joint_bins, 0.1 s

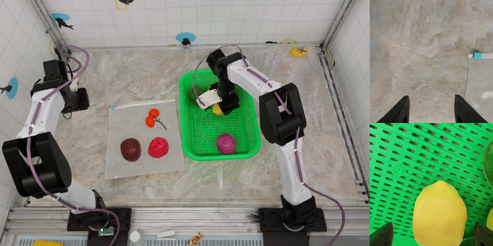R joints 26 130 108 -65 -1 -89, 405 -107 56, 5 3 -100, 90 43 6, 67. L joints 13 90 69 -43 0 1, 365 396 143, 44 11 -89, 23 -97 0, 34. Camera -177 -10 947, 50 4 -87, 1 -100 -4

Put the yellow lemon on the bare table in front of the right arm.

128 128 128 129 128 128 205 128 128 128 128 128 128 90
